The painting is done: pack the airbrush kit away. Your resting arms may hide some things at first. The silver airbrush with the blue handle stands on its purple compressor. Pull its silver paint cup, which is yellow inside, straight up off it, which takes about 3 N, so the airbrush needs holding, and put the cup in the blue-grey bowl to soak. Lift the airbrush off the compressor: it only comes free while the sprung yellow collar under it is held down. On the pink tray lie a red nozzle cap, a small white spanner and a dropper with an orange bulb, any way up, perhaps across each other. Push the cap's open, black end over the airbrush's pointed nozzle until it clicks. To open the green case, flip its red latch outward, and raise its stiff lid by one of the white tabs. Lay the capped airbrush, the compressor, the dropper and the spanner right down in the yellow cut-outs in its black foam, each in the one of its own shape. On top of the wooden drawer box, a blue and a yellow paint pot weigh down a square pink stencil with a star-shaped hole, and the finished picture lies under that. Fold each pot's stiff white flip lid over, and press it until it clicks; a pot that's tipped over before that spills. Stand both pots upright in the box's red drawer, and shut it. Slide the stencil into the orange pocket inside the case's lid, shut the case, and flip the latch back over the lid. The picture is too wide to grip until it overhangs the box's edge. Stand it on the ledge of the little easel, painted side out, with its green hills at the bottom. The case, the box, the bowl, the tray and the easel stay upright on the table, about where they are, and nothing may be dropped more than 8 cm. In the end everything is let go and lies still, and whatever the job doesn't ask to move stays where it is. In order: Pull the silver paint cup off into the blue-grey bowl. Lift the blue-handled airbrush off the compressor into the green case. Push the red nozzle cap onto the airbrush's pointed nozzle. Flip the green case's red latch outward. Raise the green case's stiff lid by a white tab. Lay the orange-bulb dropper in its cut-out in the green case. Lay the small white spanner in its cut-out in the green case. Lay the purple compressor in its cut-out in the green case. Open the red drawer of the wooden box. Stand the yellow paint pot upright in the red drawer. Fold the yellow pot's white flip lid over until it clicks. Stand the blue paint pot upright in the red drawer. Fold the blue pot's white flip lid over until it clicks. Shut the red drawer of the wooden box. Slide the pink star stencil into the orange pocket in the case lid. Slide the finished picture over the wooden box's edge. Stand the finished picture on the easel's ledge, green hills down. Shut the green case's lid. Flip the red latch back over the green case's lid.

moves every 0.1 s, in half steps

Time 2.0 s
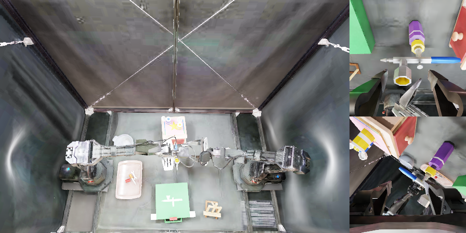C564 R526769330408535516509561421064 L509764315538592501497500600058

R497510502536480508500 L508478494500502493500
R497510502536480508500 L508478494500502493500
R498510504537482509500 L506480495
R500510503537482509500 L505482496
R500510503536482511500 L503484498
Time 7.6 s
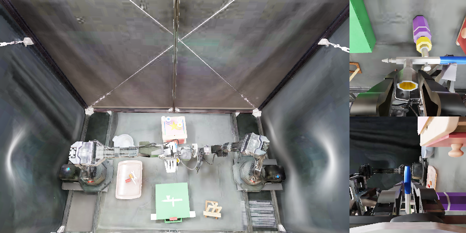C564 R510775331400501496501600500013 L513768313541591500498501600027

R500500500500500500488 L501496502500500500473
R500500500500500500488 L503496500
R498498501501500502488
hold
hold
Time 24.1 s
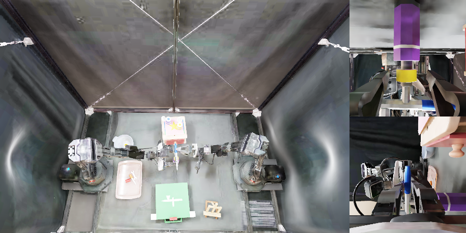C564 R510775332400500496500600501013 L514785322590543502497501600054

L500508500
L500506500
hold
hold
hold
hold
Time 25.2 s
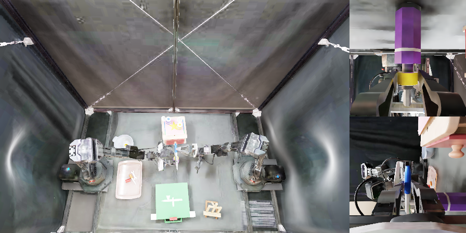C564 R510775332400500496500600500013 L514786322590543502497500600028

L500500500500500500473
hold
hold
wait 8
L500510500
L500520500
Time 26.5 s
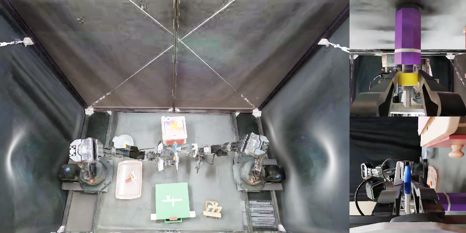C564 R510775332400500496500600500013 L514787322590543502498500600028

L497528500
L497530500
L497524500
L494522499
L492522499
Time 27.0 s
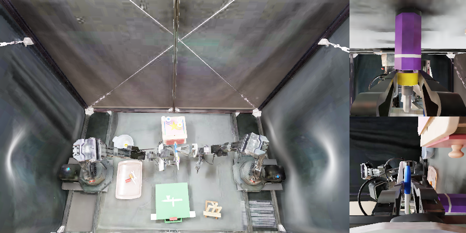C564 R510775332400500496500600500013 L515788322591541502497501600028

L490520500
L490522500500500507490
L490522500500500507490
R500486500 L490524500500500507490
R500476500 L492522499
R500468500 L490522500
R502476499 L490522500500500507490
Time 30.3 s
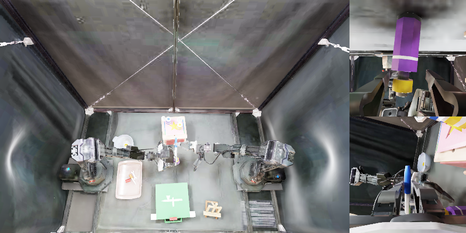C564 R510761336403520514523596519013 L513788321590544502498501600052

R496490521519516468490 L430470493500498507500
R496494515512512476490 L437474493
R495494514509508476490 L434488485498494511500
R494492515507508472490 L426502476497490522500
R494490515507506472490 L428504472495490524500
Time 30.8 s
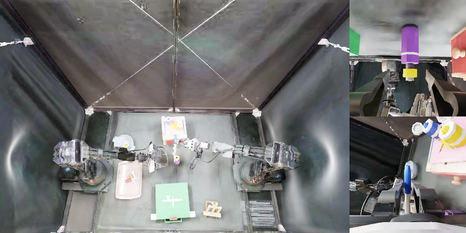C564 R510760341411539525544587524013 L498785319585553505493501600052

R492490513505504471490 L428510464495494526500
R494488515504502469490 L423514465492492529500
R494490512501502472490 L430514468493492528500
R494492512495500471490 L429514466493494528500
R492494513491500469490 L423518465493494530500
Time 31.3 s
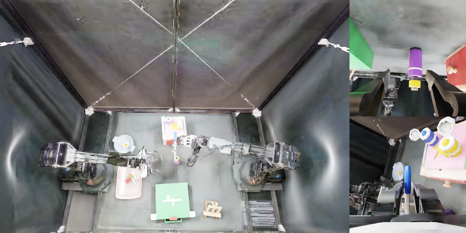C564 R509757344422557527562574524013 L484787312572569507486504599052

R494498515494498472490 L431516469493494528500
R495500519491496469490 L429516469492494529500
R495500524489494468490 L425518467491494532500
R497500520489494473490 L435518471492494529500
R497500520487490472490 L434518470493496530500
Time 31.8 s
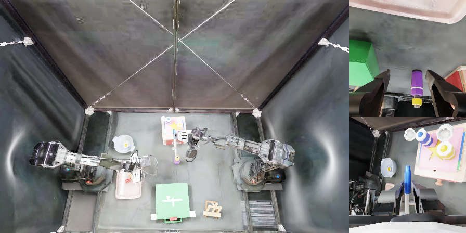C564 R508755347435574520576561522013 L469789305556583506480506598052

R496500521483486468490 L426518468491496534500
R496500518485490476490 L443512475493498528500
R496500518483486478490 L445512474493496530500
R495498516480480477490 L437514470492496536500
R497496520476474475490 L433510465493498540500
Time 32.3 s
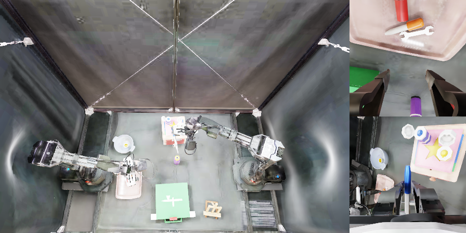C564 R507754350449586503584549524013 L455792299533594503475506597052

R499494521476470478490 L437506467493498540500
R500496513482480486490 L461504479495498526500
R498498511484480489490 L467506483497498525500
R496498508484476492490 L468510481498498527500
R499498508483476491490 L465510481498500527500
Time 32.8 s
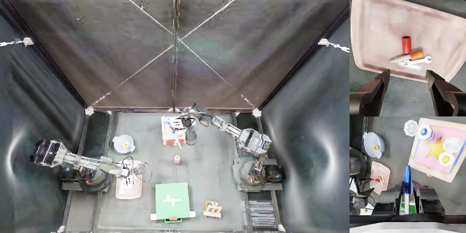C564 R507753353459590483584544532013 L445794295511599500473503596052

R501496512485478494490 L476514485499500521500
R502496509489482496490 L487518490498498514500
R501498504492484499490 L491518492500498510500
R501500504493484498490 L492516493500500507500
R499498506493486498490 L492516493500500507500
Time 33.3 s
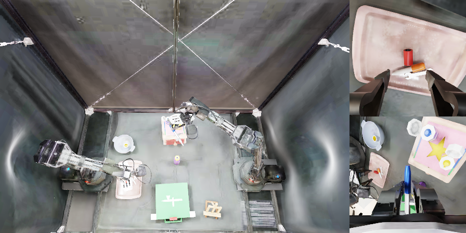C564 R506752354465590473581544539013 L442797293502600500472501596052

R502498506493488498490 L491516494500500507500
R500498507490482500490 L493512498
R500496507490476500490 L493508498
R503498508493482500490 L494506499
R504500505496490501490 L494506499
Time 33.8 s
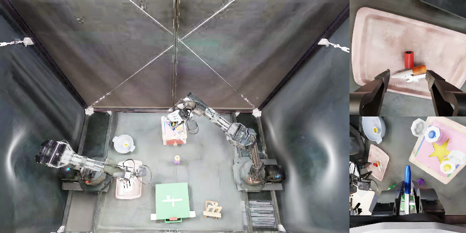C564 R506752355469588465577545545013 L442798292500600500472500596052

L494506499
L494506499
L494504499
L496504501
hold
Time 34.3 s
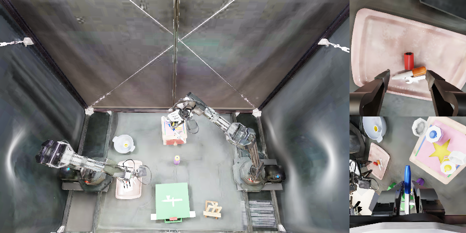C564 R506752355469588464576546546013 L441798292500600500472500596052

hold
hold
hold
hold
L498500501498500501475
L500500500500500500475
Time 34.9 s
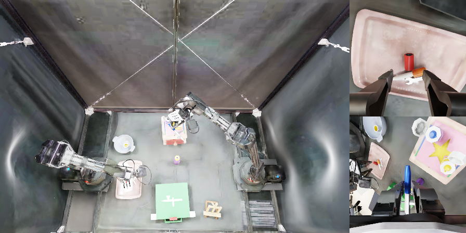C564 R506752355469588463576546546013 L441799292499600499472500596036

L500500500500500500485
hold
hold
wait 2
L498514501
L498524501
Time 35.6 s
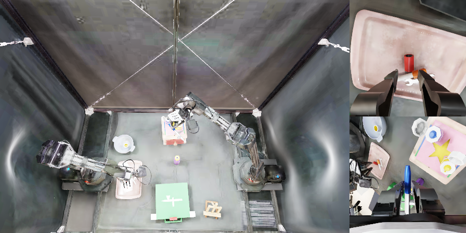C564 R506752355469588463576546546013 L441800292499600499472500596028

L500528500
L500518500
L500514500
L500516500
L501518502
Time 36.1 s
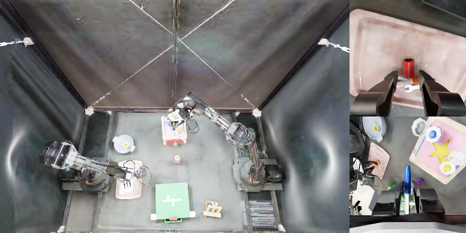C564 R506752355469588463576546546013 L441804292499600500472500596028

L501518502
L500516500
L501512502
L501508502
hold
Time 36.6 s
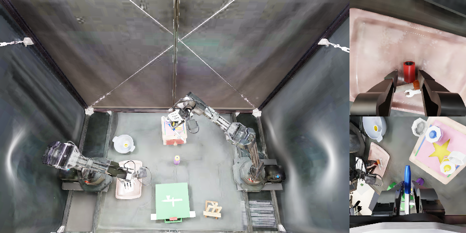C564 R506752355469588463576546546013 L441807292499600500472500596028

hold
hold
hold
hold
L500500500500498500472
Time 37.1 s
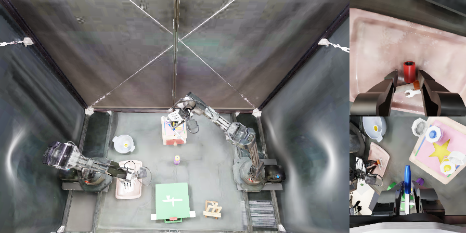C564 R506752355469588463576546546013 L441807292499600499472500596022

L500500500500498500472
L498500501500498500485
L500500500500498500485
L500500500500498500485
hold
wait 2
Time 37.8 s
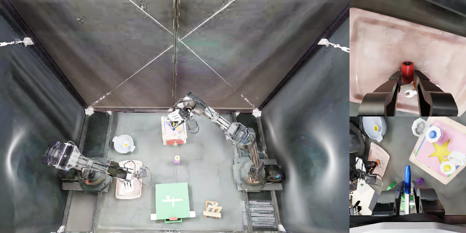C564 R506752355469588463576546546013 L441807292499600499472500596016

hold
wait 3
L501474502
L504446499499502498490
L528428507500508490490
L553422510501514484490
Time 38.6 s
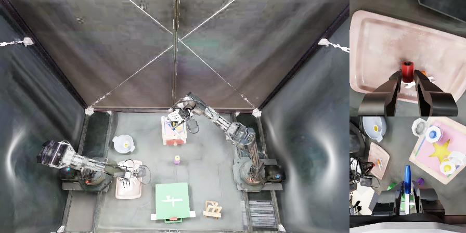C564 R506752355469588463576546546013 L442799293500600499473501596016

L571430517503520480490
L579440521506524478490
L581448521507524477490
L583448523509524478490
L585448523510526480490
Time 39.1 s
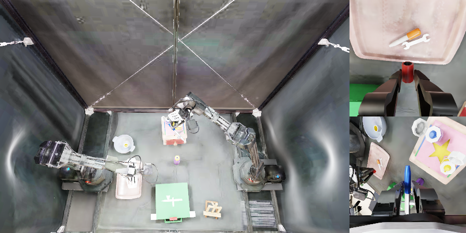C564 R506752355469588463576546546013 L456789298514599502489499599016

L584450524510526480490
L583450523511526482490
L583448523512526483490
L584448522512524483490
L583448523515524484490
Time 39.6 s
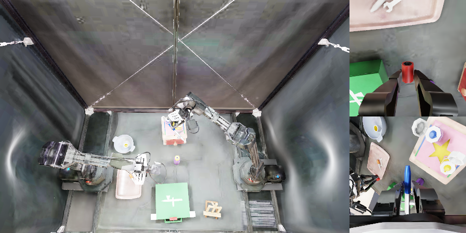C564 R506752355469588463576546546013 L470781302524597506505492600016

L583448523515526484490
L583446523515526484490
L583446523515524484490
L583444523518524484490
L580444522518524484490
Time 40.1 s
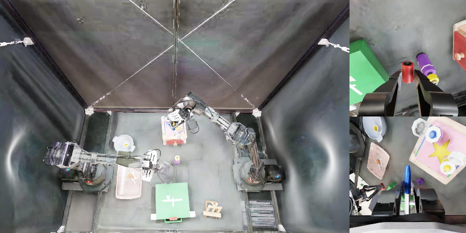C564 R506752355469588463576546546013 L486772308534593512524479595016

L581444521519524485490
L583444523519524485490
L580444522518524487490
L580442522519524485490
L581440524521522484490
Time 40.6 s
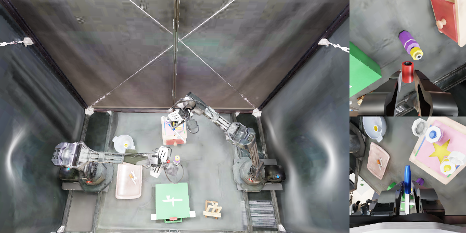C564 R506752355469588463576546546013 L501764313543589518538464585016

L580440522519522485490
L580440522520522487490
L580436522522522486490
L576436520522520486490
L571438521522518486490
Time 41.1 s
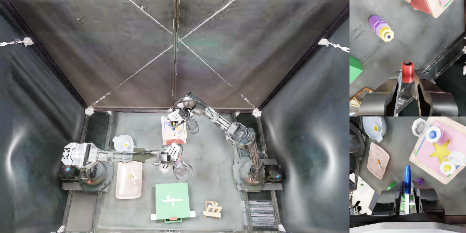C564 R506752355469588463576546546013 L515756318550583523548451573016

L566442520520516487490
L559446515516516488490
L550448513513512488490
L539454508510510490490
L528460514510508490490
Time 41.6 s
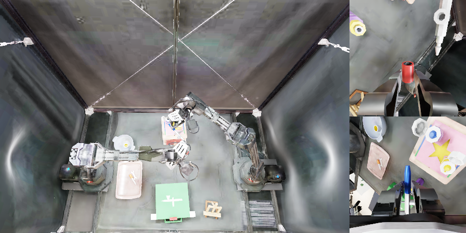C564 R506752355469588463576546546013 L525750322556579527553441562016

L518464517507506490490
L512466519506504491490
L511468517506504491490
L510466513506504491490
L510464513506506491490
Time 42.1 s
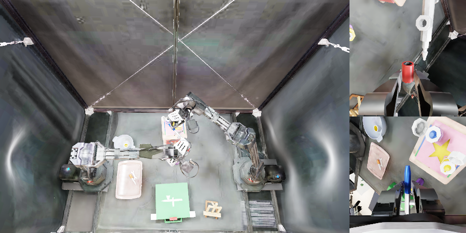C564 R506752355469588463576546546013 L527749326558577528553438558016

L510466513504506492490
L507468510504504492490
L507470502502502493490
L506470498502502493490
L506470495502502493490
L506470495501502492490
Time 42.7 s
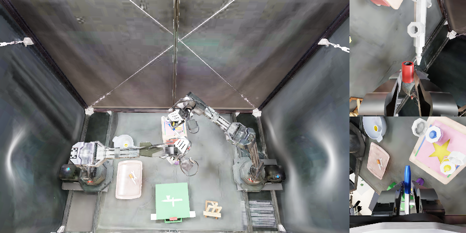C564 R506752355469588463576546546013 L527749328558576529554437556016

L505472494500502493490
L505472494500502493490
L502474496
L502482496
L502488496
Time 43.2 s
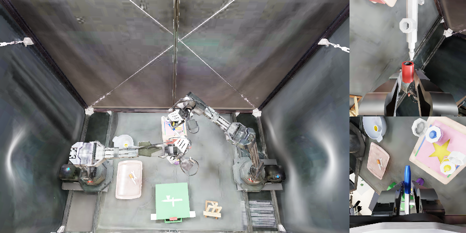C564 R506752355469588463576546546013 L528746328560574529552436556016

L500496497
hold
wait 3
L499496498
L497490500
L497492500
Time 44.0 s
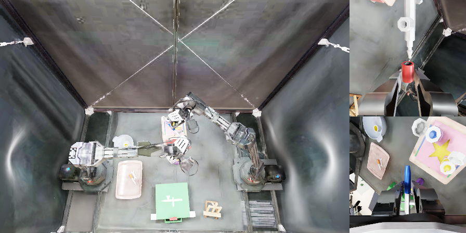C564 R506752355469588463576546546013 L527745328561574529552435556016

L498494501
hold
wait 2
L491500512
L484504522
L477510530
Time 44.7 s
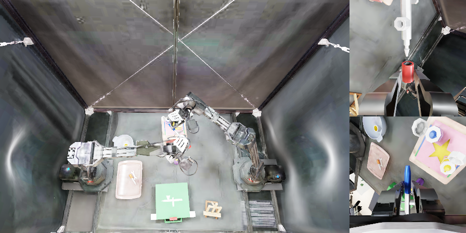C564 R506752355469588463576546546013 L527743328562573528552435555016

L473520538
L481518527
L479520529
L477520535
L474520542502494503490
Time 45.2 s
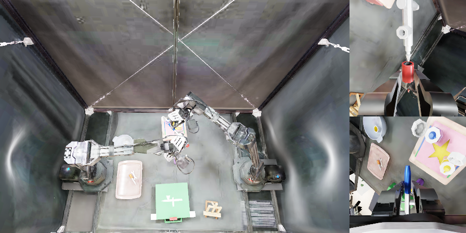C564 R506752356469588464576546546013 L524743329564572526553434554016

L477520543501492504490
R499498496 L477524545501492504490
R498498494 L481524537501494504490
R497496492 L483524533501496504490
R497496492 L482526529499496506490
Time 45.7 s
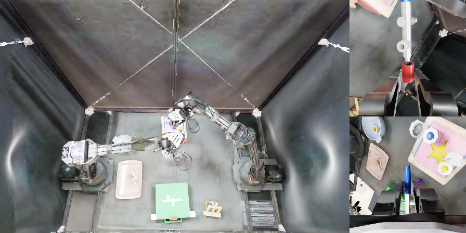C564 R507752356469588464576546546013 L522743334564572528551433554016

R497496492 L482526529499496506490
R498498497 L487524520499496506490
R498498497 L489524518499496506490
R498498497 L489524518499496506490
R498498497 L489526518499496506490
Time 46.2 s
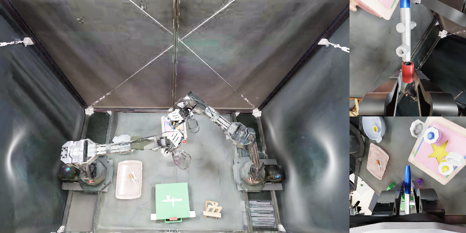C564 R507752356469588464576546546013 L521743335564572528551433554016

L490524520499496506490
L490524520499496506490
L492520519499496506490
L492520519499496506490
L493520518499496506490
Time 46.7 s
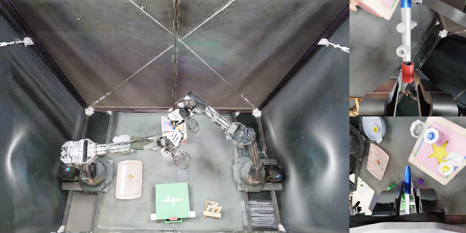C564 R507752356469588464576546546013 L521744335564572527551433554016

L504516505499496506490
L516512491499496506490
R499498496 L523510477499496506490
R499498496 L532506466
R498498497 L534502452
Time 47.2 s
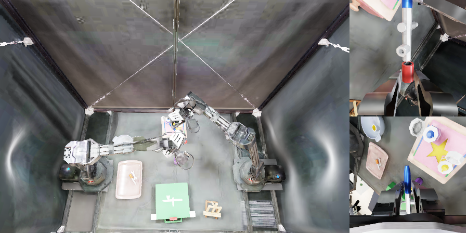C564 R507752356470588463576545546013 L523744335561574530551435556016

R496498498 L532498446
R494498499 L531498441
R497498502 L520496444499506498490
R498498507 L513498450
R499498508 L508498451499506498490
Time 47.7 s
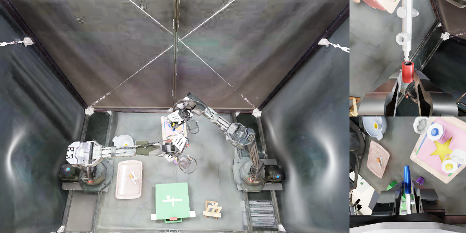C564 R506752354469587462576546546013 L525744329560574531551435556016

R503498510 L505498454
R505500514 L501498459
R507500512 L497496460
R506500511 L498492464
R504500509 L500490467
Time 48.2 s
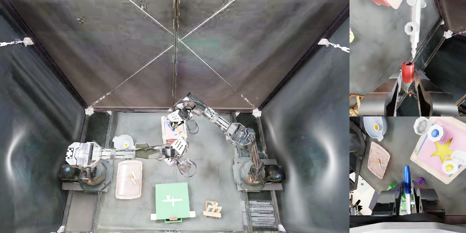C564 R506752355469588463576546546013 L524745326560574530552436556016

R503500508 L501490472
R504498505 L502488473
L503490475
L503490475
L501490479
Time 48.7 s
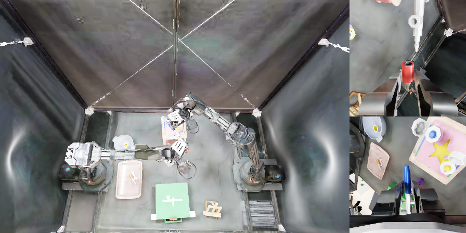C564 R506752355469588463576546546013 L524745324560574529552435556016

L500492487
L501496494
hold
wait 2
L509504506504498502490
L517508512505498504490
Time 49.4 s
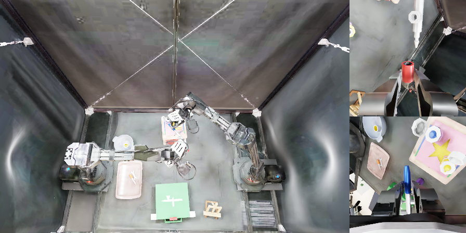C564 R506752355469588463576546546013 L525744323561574530552435555016

L521512514505498504490
L521510514
L516508518504498502490
L512508519504498502490
L510508523505498504490
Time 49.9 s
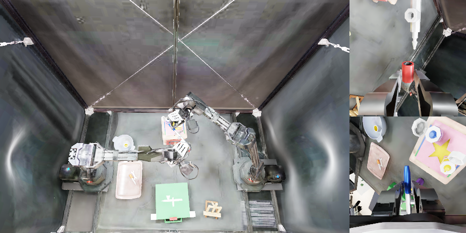C564 R506752355469588463576546546013 L527746324560574532553434554016

L508508527505496504490
L508506527
L507504520
L506502515
L504502512
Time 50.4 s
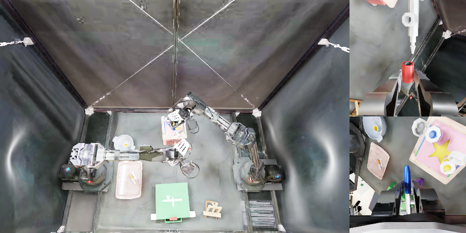C564 R506752355469588463576546546013 L527746326559574534553434553016

L505500514
L504502515
L502502513
L503500508
hold
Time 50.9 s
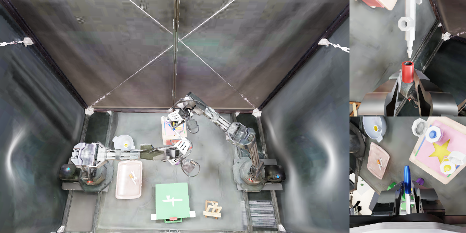C564 R506752355469588463576546546013 L528747328558574534553434553016

hold
hold
hold
L493500508
L486504515
L481504522
